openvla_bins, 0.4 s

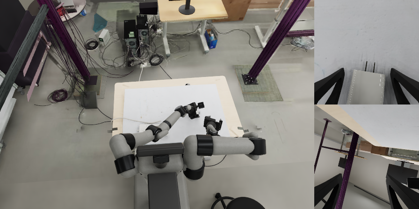R 399 98 1265, 48 -41 77, -87 -26 41, 67. L 316 62 1441, 68 24 70, 14 89 -44, 73. Camera 1300, -1 -50 -86

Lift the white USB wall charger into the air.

128 128 128 128 128 128 193 128 127 127 128 128 128 209
